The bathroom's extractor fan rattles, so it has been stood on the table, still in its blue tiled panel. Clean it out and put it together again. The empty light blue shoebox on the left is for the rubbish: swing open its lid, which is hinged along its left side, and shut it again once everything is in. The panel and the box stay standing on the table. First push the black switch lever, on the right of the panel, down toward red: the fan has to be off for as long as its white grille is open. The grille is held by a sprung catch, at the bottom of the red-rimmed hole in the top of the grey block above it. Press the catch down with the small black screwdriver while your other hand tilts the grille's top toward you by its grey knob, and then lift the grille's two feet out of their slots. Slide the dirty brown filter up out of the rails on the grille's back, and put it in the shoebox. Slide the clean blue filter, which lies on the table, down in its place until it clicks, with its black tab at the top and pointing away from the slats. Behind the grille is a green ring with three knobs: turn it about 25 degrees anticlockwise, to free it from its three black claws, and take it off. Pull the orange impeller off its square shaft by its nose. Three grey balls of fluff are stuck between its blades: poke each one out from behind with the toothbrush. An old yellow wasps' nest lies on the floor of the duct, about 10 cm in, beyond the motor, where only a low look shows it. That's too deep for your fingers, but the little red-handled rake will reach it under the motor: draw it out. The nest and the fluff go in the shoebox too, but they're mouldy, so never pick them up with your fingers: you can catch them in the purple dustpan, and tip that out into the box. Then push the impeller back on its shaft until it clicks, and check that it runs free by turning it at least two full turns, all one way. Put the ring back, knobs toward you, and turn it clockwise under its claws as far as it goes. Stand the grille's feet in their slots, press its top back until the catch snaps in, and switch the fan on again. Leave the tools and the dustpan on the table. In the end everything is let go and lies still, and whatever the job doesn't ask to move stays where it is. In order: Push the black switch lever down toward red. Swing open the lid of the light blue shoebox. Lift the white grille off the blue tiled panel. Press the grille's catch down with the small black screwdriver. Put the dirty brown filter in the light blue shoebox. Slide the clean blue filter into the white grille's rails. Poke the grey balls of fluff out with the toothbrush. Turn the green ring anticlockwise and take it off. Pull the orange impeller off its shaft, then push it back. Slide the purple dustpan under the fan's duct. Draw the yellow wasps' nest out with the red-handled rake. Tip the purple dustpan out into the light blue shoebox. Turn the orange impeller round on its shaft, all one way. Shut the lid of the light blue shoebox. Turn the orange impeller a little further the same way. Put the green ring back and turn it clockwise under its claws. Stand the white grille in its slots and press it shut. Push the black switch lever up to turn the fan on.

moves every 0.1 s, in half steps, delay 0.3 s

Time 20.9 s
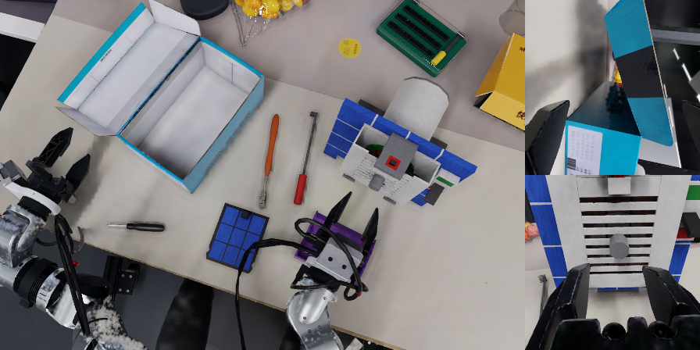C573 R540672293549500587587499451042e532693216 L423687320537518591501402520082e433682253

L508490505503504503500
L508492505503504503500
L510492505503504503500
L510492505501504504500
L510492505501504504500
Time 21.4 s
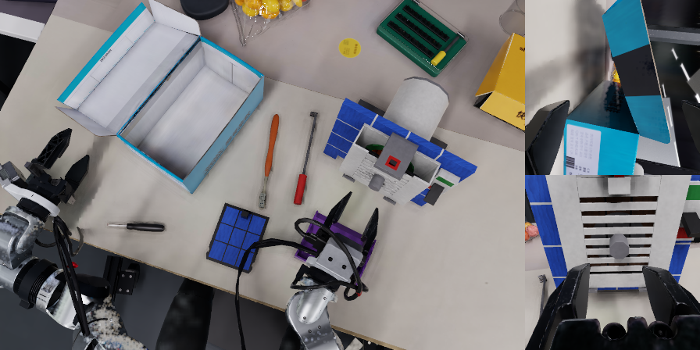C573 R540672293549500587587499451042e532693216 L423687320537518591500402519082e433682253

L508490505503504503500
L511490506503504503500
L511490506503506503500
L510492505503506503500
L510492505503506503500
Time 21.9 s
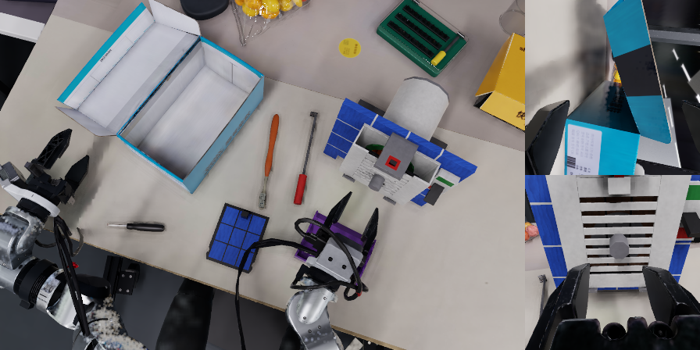C573 R540672293549500587587499451042e532693216 L422687320537518591501402519082e433682253

L510494505501504504500
L508492505501504504500
L508492505501504504500
L508490505503504503500
L508490505503504503500
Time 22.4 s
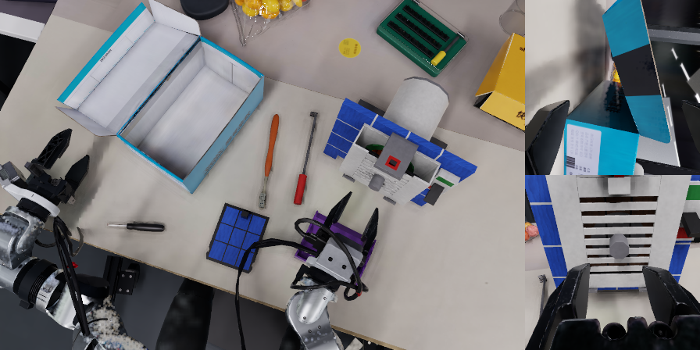C573 R540672293549500587587499451042e532693216 L423687320537518591501402519082e433682253

L508490505503504503500
L509490507503504503500
L509490507503504503500
L508492505
L508492503
L508492503
L508492503
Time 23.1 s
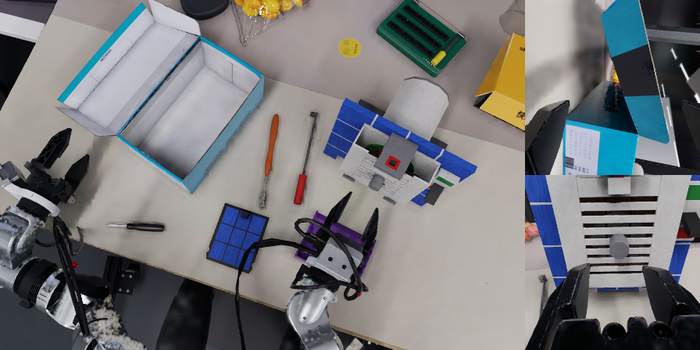C573 R540672293549500587587499451042e532693216 L423687320537517591500402518082e433682253

L508494503
L508494503
L505482507515498511500
L503470507527492520500
L503468503532492528500
L505468496534494532500
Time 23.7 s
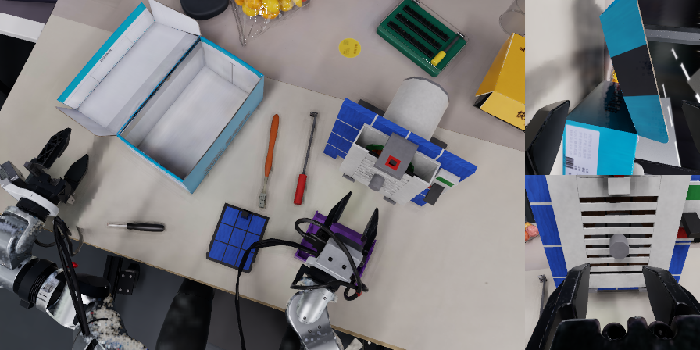C573 R540672293549500587587499451042e532693216 L423686320536517592501402517082e433683253

L515472488535500534500e499520453
L528476483535506534500e495520442
L545472478536518533460
L554468474536524531460
L556474467531528531467
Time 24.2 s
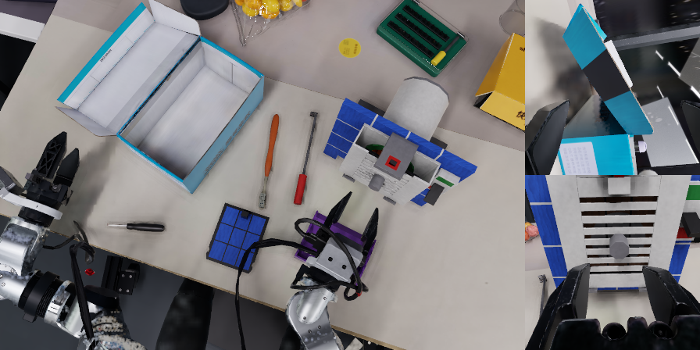C573 R540672293549500587587499451042e532693216 L422681318529501596519402495082e435686248

L555478464529530530487
L555478464527534530495
L553478464524534529500
L552476469525534531500
L549478472522534530500
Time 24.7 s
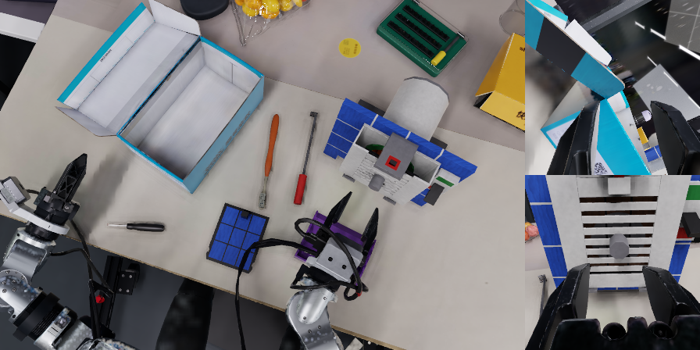C573 R540672293549500587587499451042e532693216 L431676311545488588536412469037e432687238

L547480477519534533500
L546480480518534534500
L548484486517532532500
L549486487515532533500
L551490493513532534500
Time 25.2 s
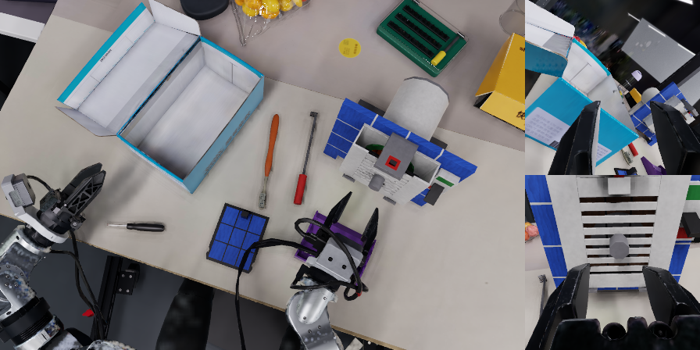C573 R540672293549500587587499451042e532693216 L440671304568487572544428446036e427683234

L552490495514532535500
L556492500513532534500
L558492501511532534500
L563496503509532535500
L564498505509532535500
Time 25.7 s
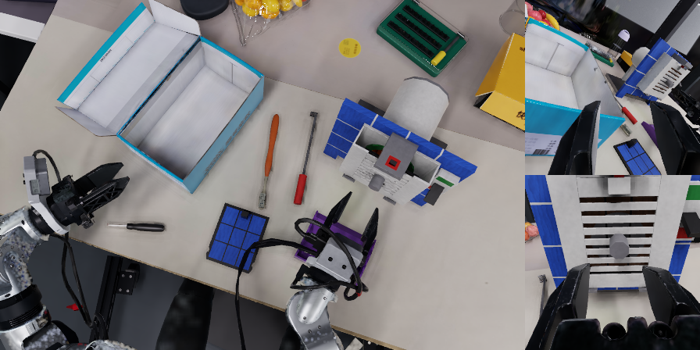C573 R540672293549500587587499451042e532693216 L450668302585499553545446429036e422677238

L569502505509530535500
L569504505507528536500
L566510504506526538500
L563512503507526540500
L558518501507522540500
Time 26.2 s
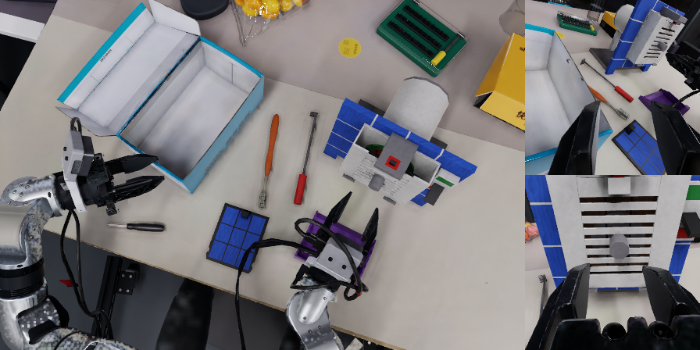C573 R540672293549500587587499451042e532693216 L464666303593518532537463415036e420671248

L554520500508520542500
L547524499506518543500
L540526499509516544500
L531530497509516544500
L524530495509516544500
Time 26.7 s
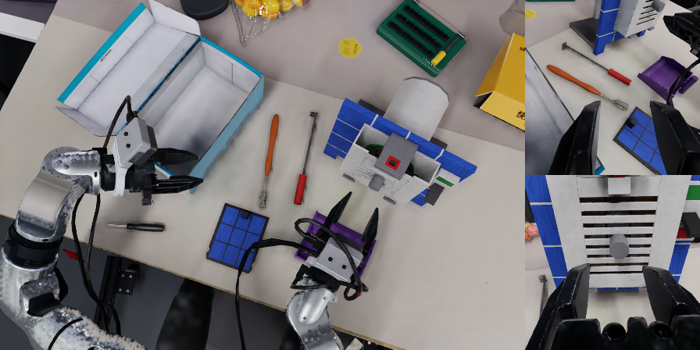C573 R540672293549500587587499451042e532693216 L478668303589543516528479406036e421662259

L517530493510516543500
L514530492510516543500
L509528490512518542500
L506526489512518542500
L502526489512520542500
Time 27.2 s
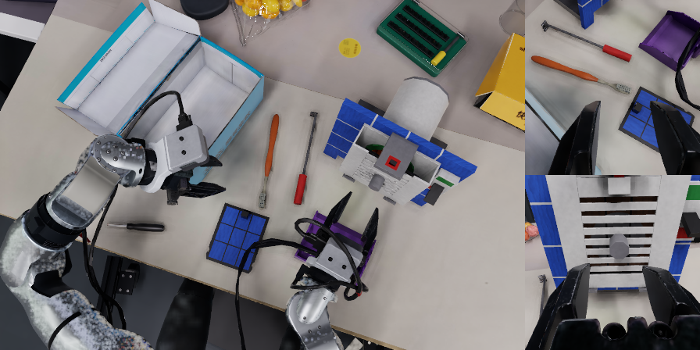C573 R540672293549500587587499451042e532693216 L486673301573568508517493402036e426653268

L502522489513520540500
L500520489515522537500
L499516492516524537500
L498512494516524537500
L498510494518526536500
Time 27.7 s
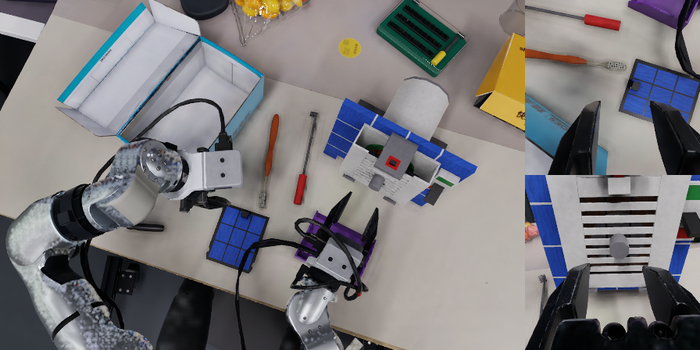C573 R540672293549500587587499451042e532693216 L488678297551586504500505400036e431647273

L497510497518526534500
L496506500519526533500
L494504502521528531500
L493504503521530531500
L493504505520532529500e520464503
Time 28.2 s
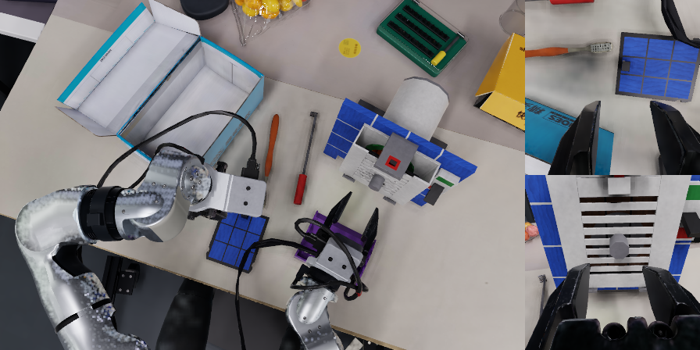C573 R540672293549500587587499451042e532693216 L487681293527596504476511404036e437641277

L496502506520532529500e522462502
L491504505518532530500
L489508504516534530500
L490504508517536528500
L493502509518536525500
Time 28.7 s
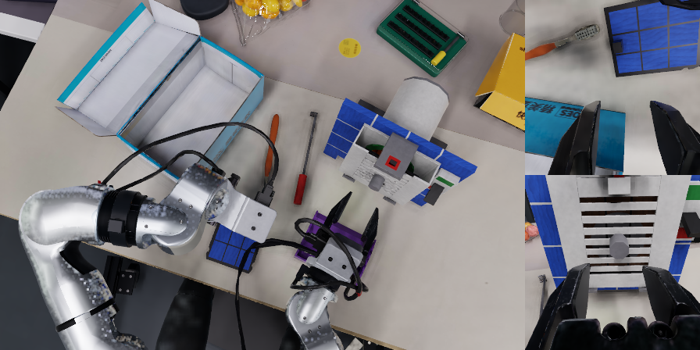C573 R540672293549500587587499451042e532693216 L485683292506599512451514414036e441634278

L493502509516538524500
L494500511516540524500e515468494
L494500511513540523500e512466493
L490504508511538524500
L491508505507526517500
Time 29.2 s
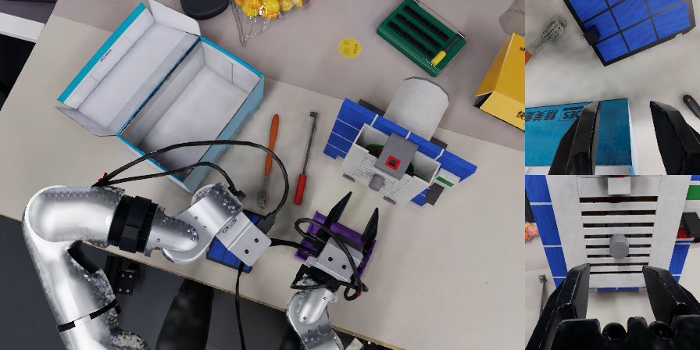C573 R540672293549500587587499451042e532693216 L481686292490597520427507432036e444631278

L497502510510528513500
L498498511508532514500
L501496513508528510500e506478493
L502494512507518506500e506480493
L504494509505506502500
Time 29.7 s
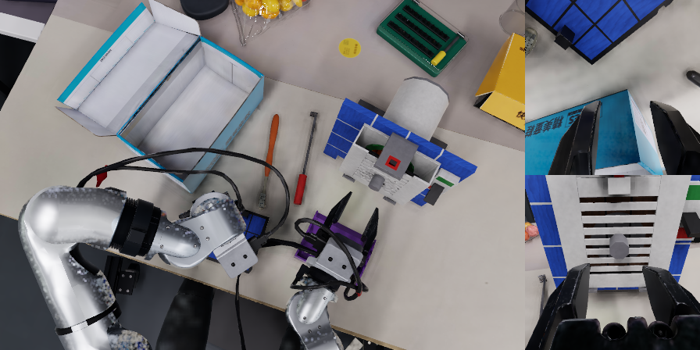C573 R540672293549500587587499451042e532693216 L478688291482595526413497451036e446627277

L505496507
L508492510506502498500
L508492510506500498500
L506492510506500498500
L506490510506500498500
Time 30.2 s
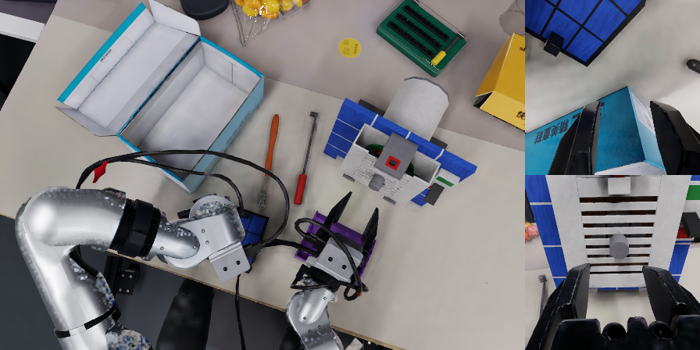C573 R540672293549500587587499451042e532693216 L477688291480594529409493460036e446625277

L507490512506500498500
L509490512506502498500
L509490512507502497500
L509490512507500497500
L507490512507500497500
L507490512507500497500
L509490512506502498500
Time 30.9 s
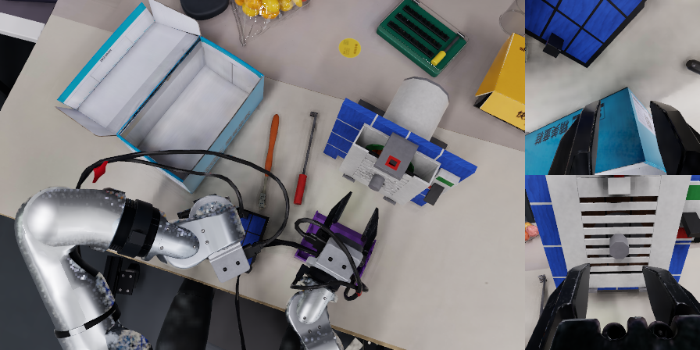C573 R540672293549500587587499451042e532693216 L477688291480594528409493460036e446625277

L509490512506502498500
L508490514506500498500
L508490514507500497500
L508490514507500497500
L507490512507500497500
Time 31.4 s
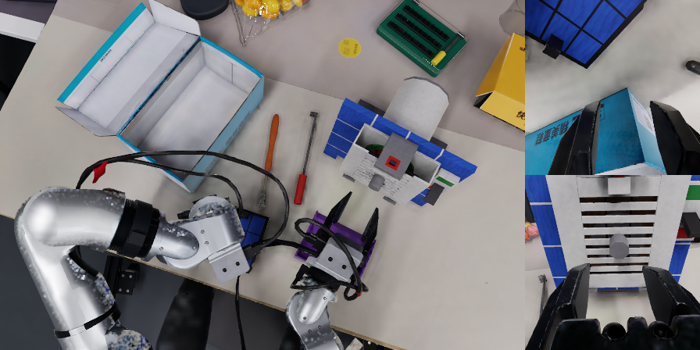C573 R540672293549500587587499451042e532693216 L477688291480594528409493460036e446625277

L507490512507500497500
L507490512507500497500
L507490512507500497500
L508490514507500497500
L507492512506500498500
L508492510
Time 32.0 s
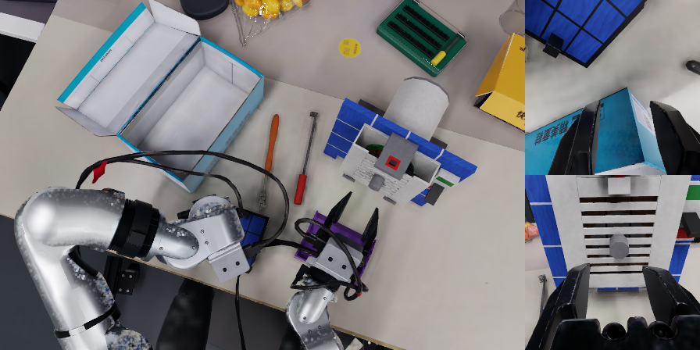C573 R540672293549500587587499451042e532693216 L477688291480594529409493460036e446625277

L506492510
L501496508504516505500
L497500508504530511500
L494504507504542516500
L493506503502546516500
L493504503501548513500
L492504501498548511500
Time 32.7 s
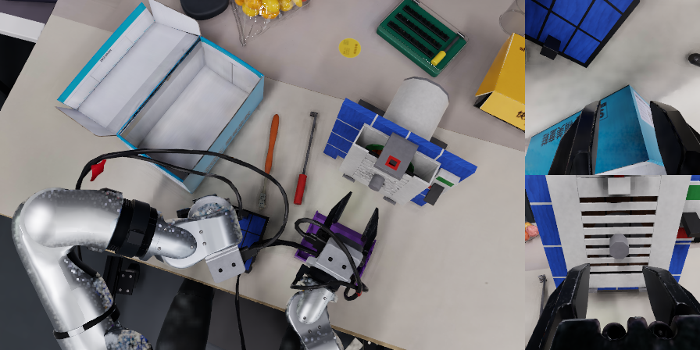C573 R540672293549500587587499451042e532693216 L477689292480593531406491469036e445625276

L494504500497550508500
L493502498496550506500
L493500498497550503500e473492480
L493500498497550503500e476494482
L492502497494550502500
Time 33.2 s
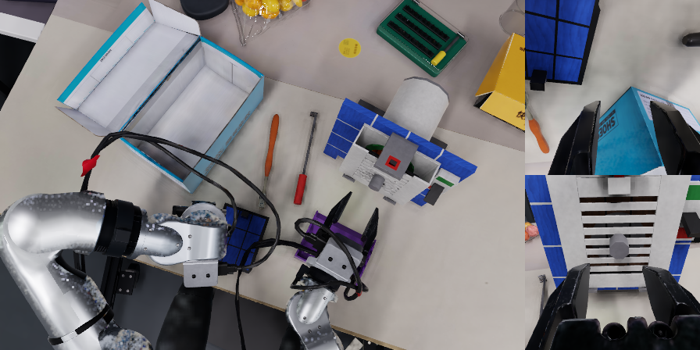C573 R540672293549500587587499451042e532693216 L474691290484593534402483502036e440625274

L490502495494548502500
L489498498496550501500
L486498497496550501500
L483500496494548502500
L481500495495548504500
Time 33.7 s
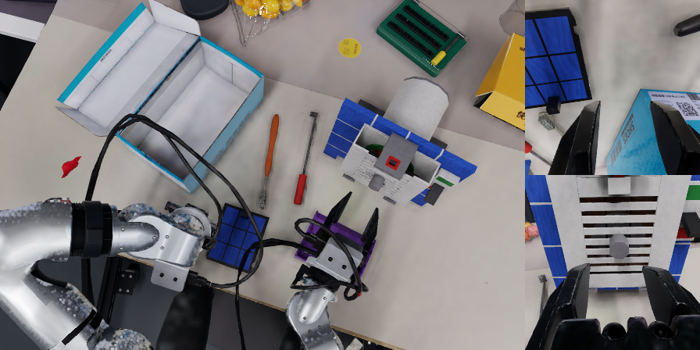C573 R540672293549500587587499451042e532693216 L472691289497595532408485537036e433625269

L476502494494548507500
L473500498492548507500
L471500498490546513500
L468498502489544515500
L467498502488540520500
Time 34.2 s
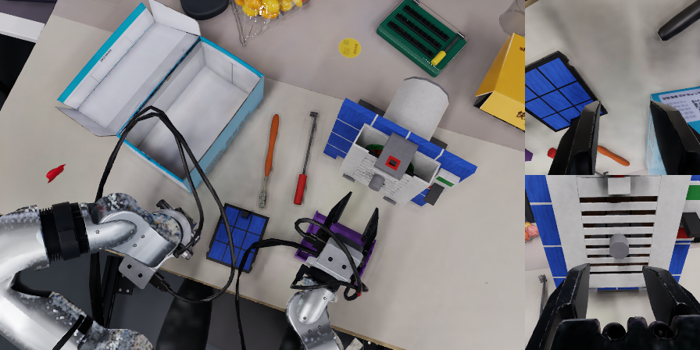C573 R540672293549500587587499451042e532693216 L469692286508597525427489567036e428626265

L464496506487538522500
L464498506482534526500
L465498509481530529500
L468496512483526533500
L471496513485522534500
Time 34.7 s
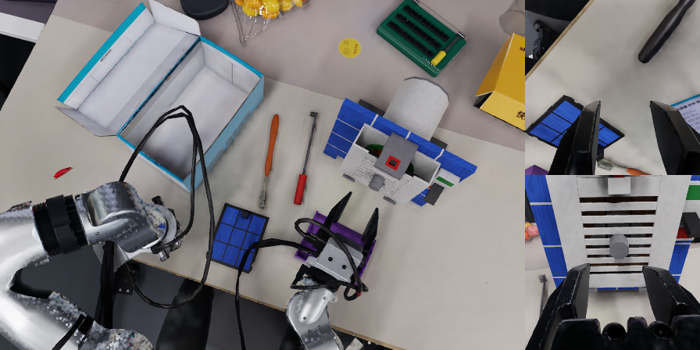C573 R540672293549500587587499451042e532693216 L462693283503599510453492588036e429625266

L473498515487520537500
L476500516487518537500
L479500517490516536500
L477502518494514534500
L481502516498510529500e554486513
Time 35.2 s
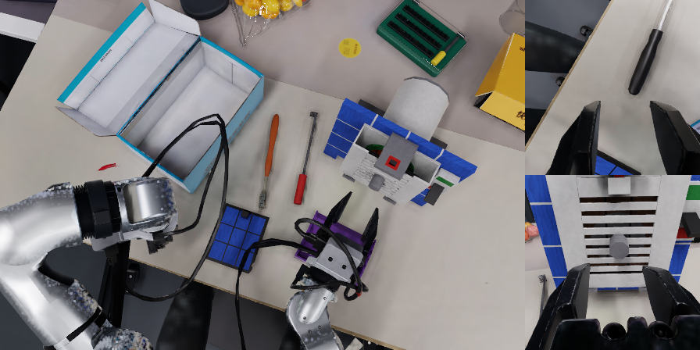C573 R540672293549500587587499451042e532693216 L456693283479598495473499596036e438624272

L483502517498510529500e559484509
L484502515498510527500
L483504511495508526500
L489500515501504514500
L494498513505500507500
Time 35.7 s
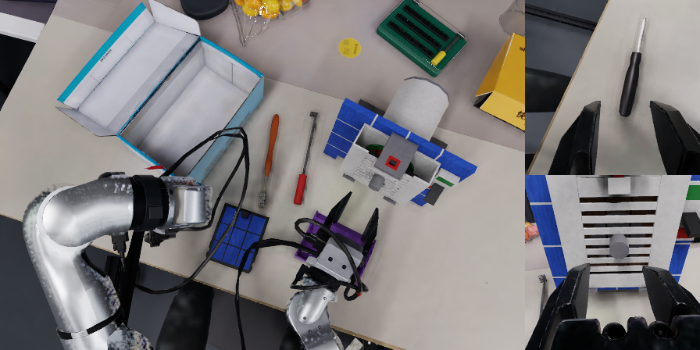C573 R540672293549500587587499451042e532693216 L452694285455589493486500599036e450622277

L498496511
L497496510e509492496
L499496509
L499496509
L499496509
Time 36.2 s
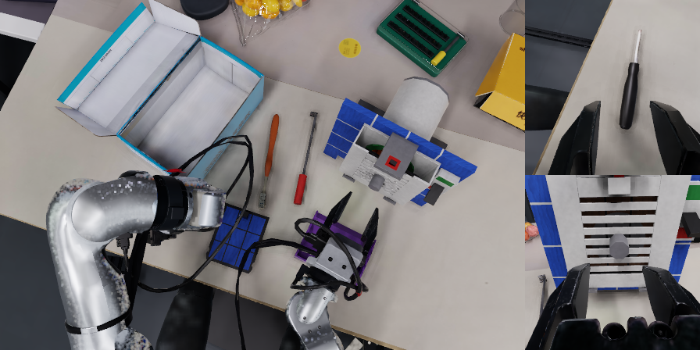C573 R540672293549500587587499451042e532693216 L451695285448585492489502599036e456623278

L500496511
L500496511
L500494511
L502494510
L500494511
L500496511
L500496511
L500496511
L500496511
L502496510
L502496510
L500496511
L499496509
L499496509
L499496509
L499496509
L499496509
L499496509
L499496509
L499496509
L501496508
L499496509
L499496509
L499496509
L499496509
L499496509
L499496509
L499496509
L499496509
L499496509
L499496509
L499494509
L501496508
L500496506
L500498506
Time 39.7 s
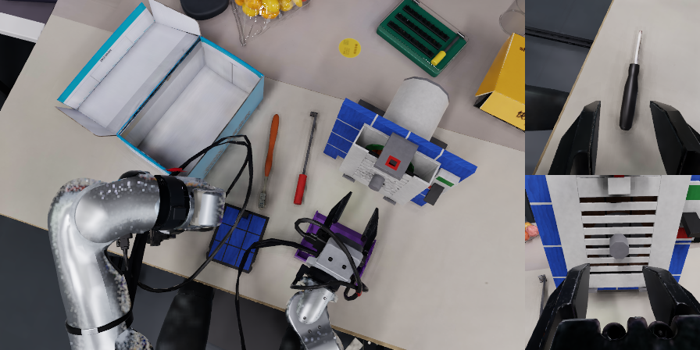C573 R540672293549500587587499451042e532693216 L450695285448585492488502599036e456622278

L500498504
L500498506
R508500514 L496514506
R517500528 L491528505
R523500536 L489538504
R523500536 L489536504
R521500533 L491532505
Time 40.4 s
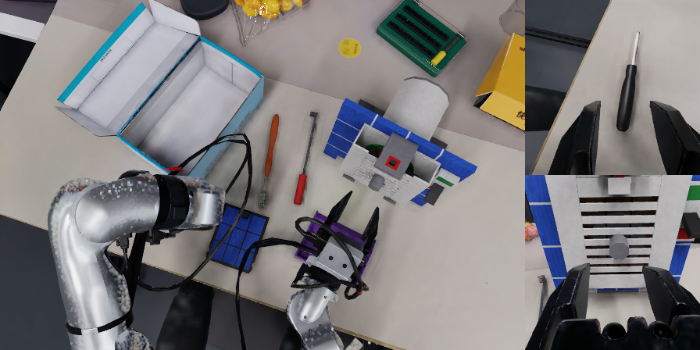C573 R540672294549500587587499451042e532693217 L450696286447585493488501599036e456623278

R518500530 L491530505
R512500519 L495518504
R505498509 L497508503
R501496504503500501460 L499500503500500500464
R501494502503500501460 L499500503500500500464
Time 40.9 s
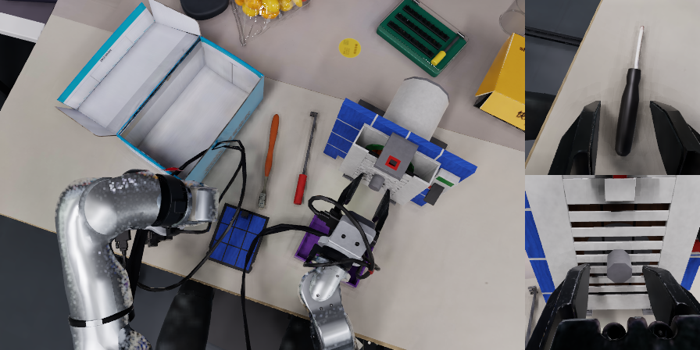C573 R545672301549501587587498451042e534692221 L447703286447585493488501599036e455628280

R499496503503500501472 L499500503501500502478
R501496502500500500484 L500498504503500501488
R499496503500500500483 L500498504503500501488
R499498503500500500483 L499498503500498500488
R501496502 L503468501501498497490
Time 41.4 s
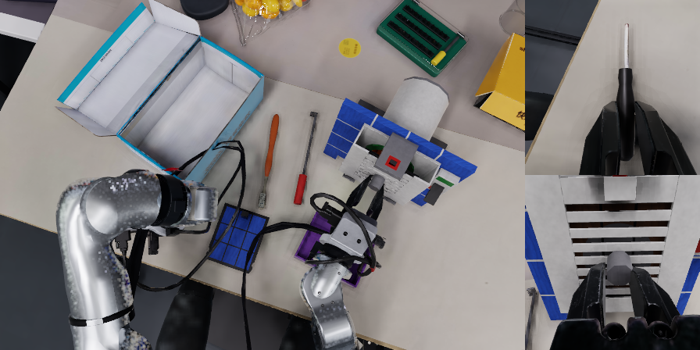C573 R545672301549501587587499451018e534692222 L447704286448585493488501599012e455628280

R499496503 L508440503502500495490
L503444503
R499496503 L519452499502502489490
L539452502504500477490
L545454506506500476490
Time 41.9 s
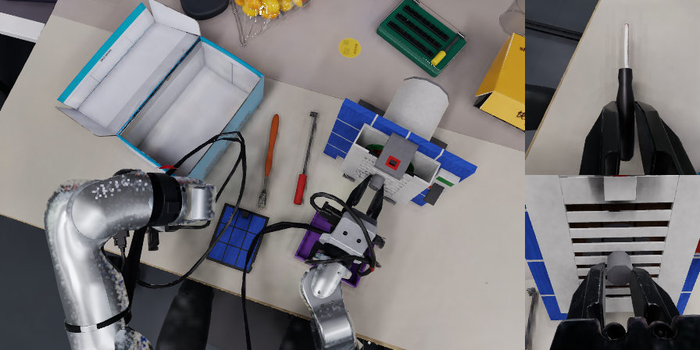C573 R545672301550501587587499450018e534692222 L449698287451587494487499599012e454624278

L553458505505502474490
L560458506504500473490
L561456508506500472490
L564456509506500472490
L571454511507500467490
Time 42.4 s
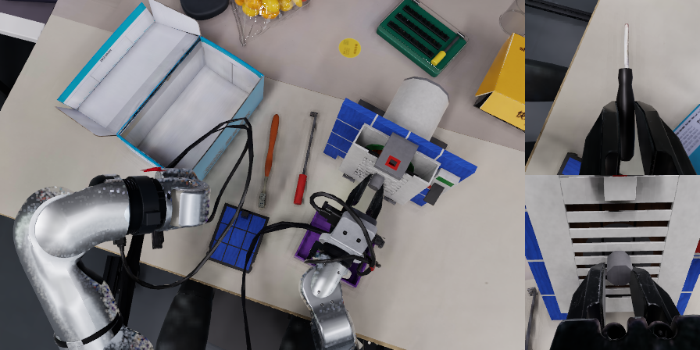C573 R545672301550501587587499451018e534692222 L457688287464593496486499599012e450617273

L568454510505500470490
L571454511505500468490e507476480
L573450512507500467490e510476481
L571454511505500470490
L568456510505498470490
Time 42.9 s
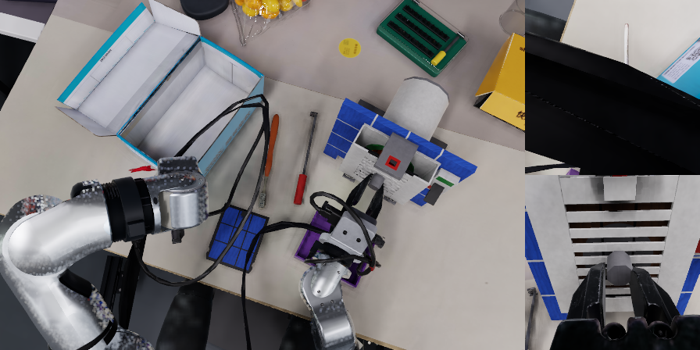C573 R545672301550501587587499450018e534692222 L470679289485599500485498599012e449612269

L575450511507500467490
L573448512507500467490
L574446514507500467490
L576444513507500467490
L573446512507502467490
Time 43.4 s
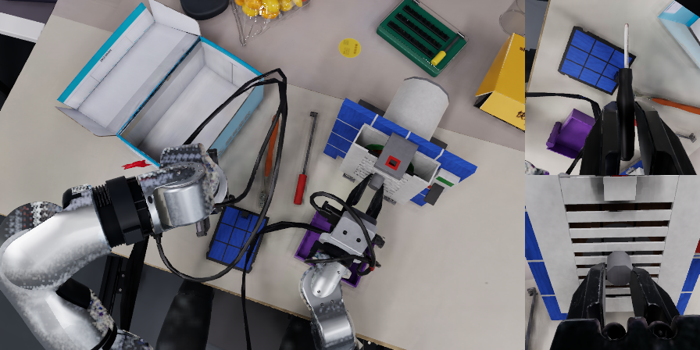C573 R545672301550501587587499450018e534692222 L484670291507600503483498598012e450609266

L573442510507502467490
L575440511508502465490
L573440510507500467490
L573440510508500465490
L573438512508500465490
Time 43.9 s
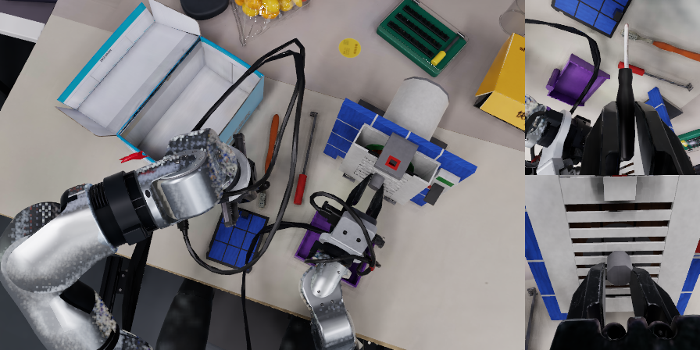C573 R545672301550501587587499450018e534692222 L497660293527596507482498598012e453607266

L573440510506502466490
L572440513506500466490
L573438512506500466490
L570440509506500466490
L571438511506500466490
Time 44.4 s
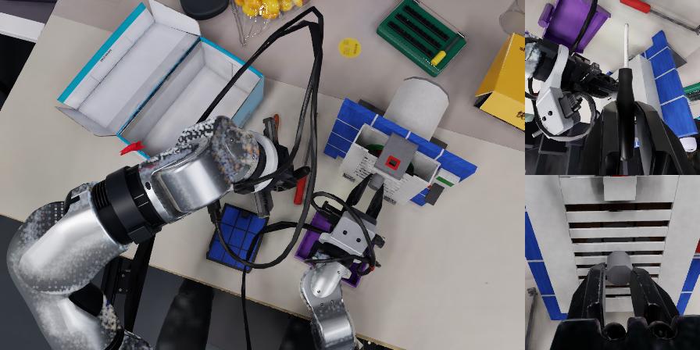C573 R545672301550501587587499450018e534692222 L512649296548587510481499598012e456607265

L573436510506502461490
L566442511506500466490
L561446508504502466490
L553454509505500470490
L546458508504500473490
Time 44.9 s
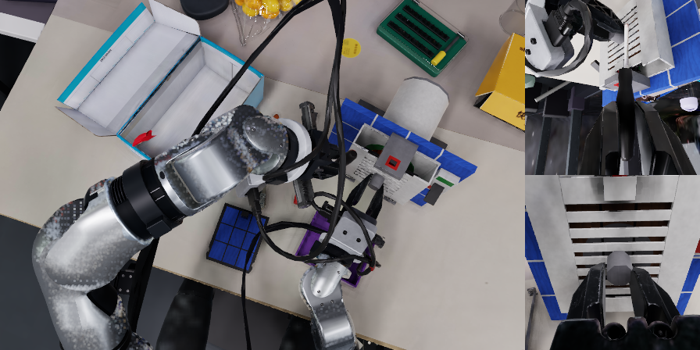C573 R545672301550501587587499450018e534692222 L526640298566574513481499598012e461607266

L540462504504500477490
L533466502504502481490
L527478502502502484490
L520488503503500486490
L520494501501500487490
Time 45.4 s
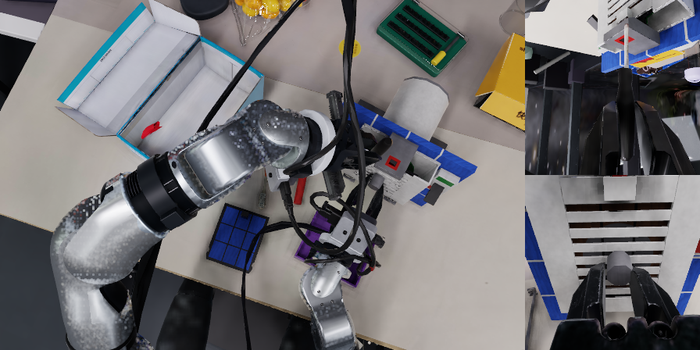C573 R545672301550501587587499450018e534692222 L536634300577562514481500598012e464609268

L520496496502502489490
L521496498502502489490
L519494499502502489490
L514490497503502490490
L509484496502502493490
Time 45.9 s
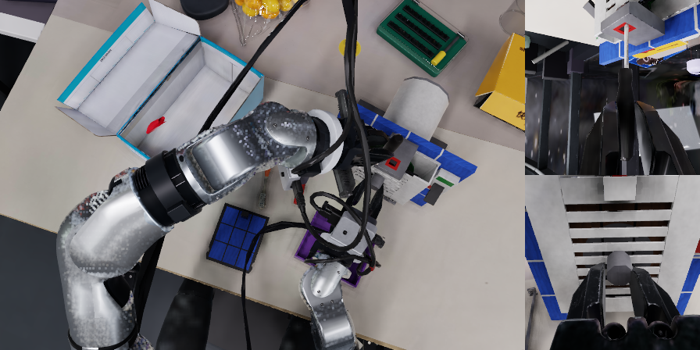C573 R545672301550501587587499450018e534692222 L539635301580557515481501598012e465611269

L507484495
L505484496
L504484499
L504484499
L504484499
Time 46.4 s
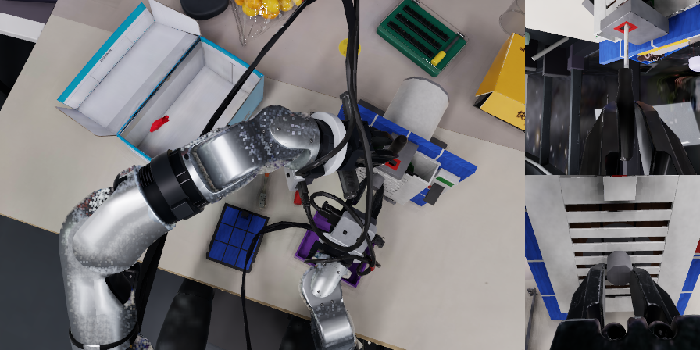C573 R545672301550501587587499450018e534692222 L541636301582555515481501598012e465612270

L504486499
L504486499
L504486499
L504486499
L504486499
L504486499
L504486499
L504490499
L501494497
L503494497
L501496497
L501496497
L501496497
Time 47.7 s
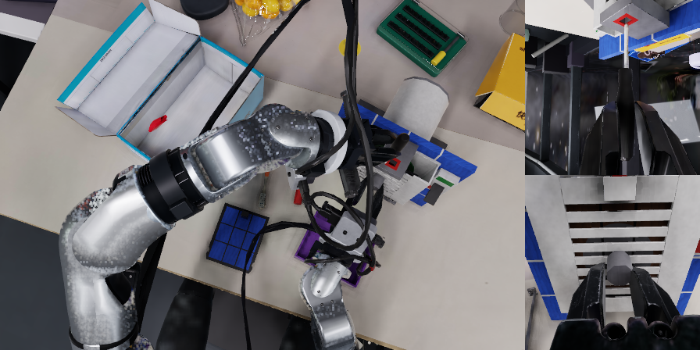C573 R545672301550501587587499450018e534692222 L541634301583554515481501598012e465612270

L501496497
L501496497
L501496497
L501496497
L501496497
L506500500
L509504501
L510506503
L510510505
L511510506
L511508506
L505504507
L501504504
L500504504
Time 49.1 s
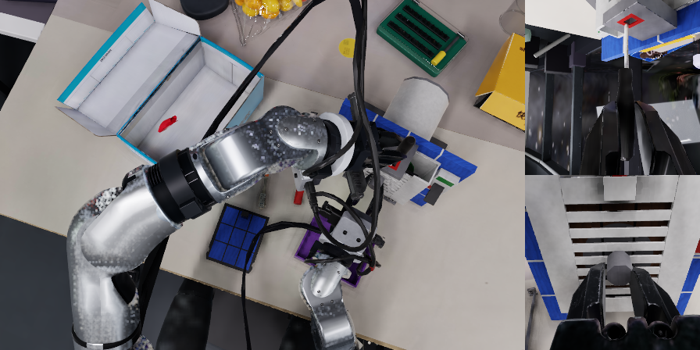C573 R545672301550501587587499450018e534692222 L543636301583554514482501598012e466612271

L500504504
L499504503
L499504503
L499504503
L499504503
L499504503
L499504503
L499504503
L499504503
L499504503
L499504503
L499504503
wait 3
L496506501
L493512503
L494510502
L498506501
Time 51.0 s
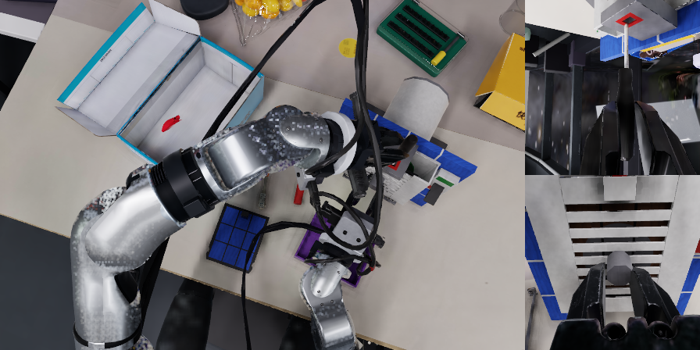C573 R545672301550501587587499450018e534692222 L544636301583553515482501598012e467613271

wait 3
L503504501
L507506502
L510506503
L508502503
L507500506
